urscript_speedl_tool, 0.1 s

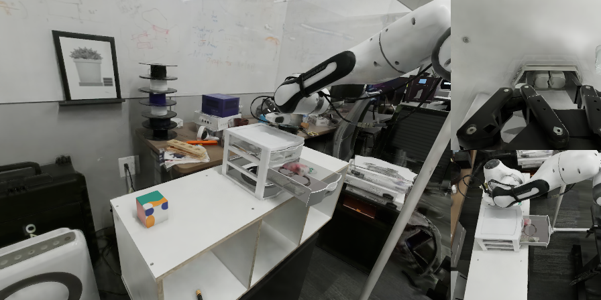R 248 382 786, -5 100 -7, 84 0 -54, 46. Camera 396, 3 39 92, 100 -8 0

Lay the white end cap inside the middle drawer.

speedl(in_tool([0.000, 0.000, 0.000, 0.00, 0.00, 0.00]), a=5)
rq_move(135)
